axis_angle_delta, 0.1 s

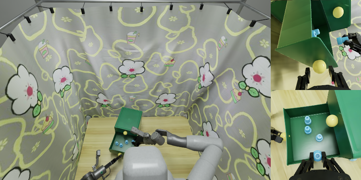R 356 36 199, 26 62 -74, 92 -38 0, 18. L 272 145 116, 62 -76 -21, -9 -33 94, 45. Camera -81 47 1257, 68 -3 -73, -3 -100 1

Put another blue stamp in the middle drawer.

right position: -0.6 3.2 -0.9; rotation: -0.02 0.01 1.00 2.5; gripper: 0.0
left position: 0.0 0.0 0.0; gripper: 4.6
